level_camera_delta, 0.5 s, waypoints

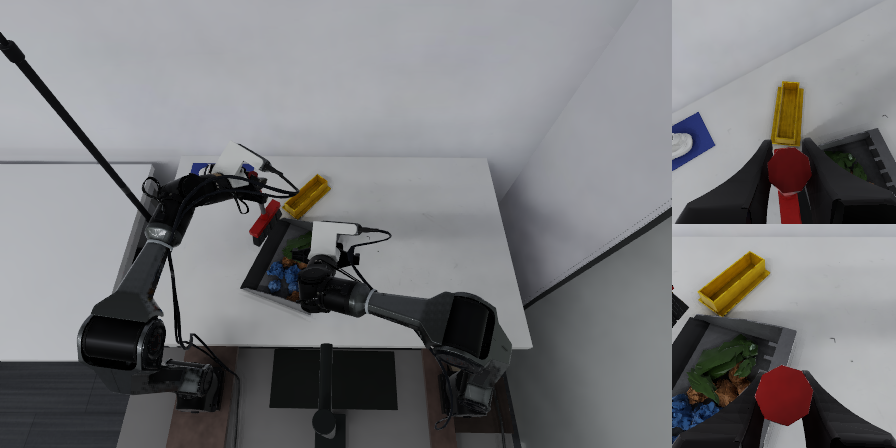R -15 782 392, 10 68 73, 99 -2 -11, 20. L -179 694 514, 41 66 63, 83 1 -55, 19. Camera 957, 0 87 50, 100 0 0

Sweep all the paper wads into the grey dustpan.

R500500500500500500480 L577474602505523498481
